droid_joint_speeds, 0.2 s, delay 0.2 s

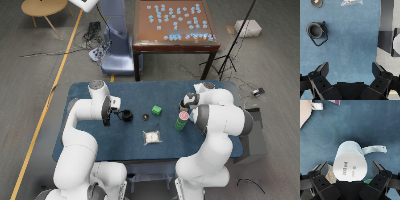R joints -12 11 -1 -140 1 150 30, 474 -363 98, -1 0 -100, -100 -2 1, 85. L joints 0 -41 -1 -154 0 112 45, 324 244 311, -2 1 -100, -100 2 2, 85. Camera -159 11 1263, 54 -1 -84, -2 -100 0

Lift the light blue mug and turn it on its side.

[-0.01, -0.02, 0.00, -0.01, 0.01, 0.02, -0.02, 0.52, 0.00, 0.00, 0.00, 0.00, 0.00, 0.00, 0.00, 0.00]
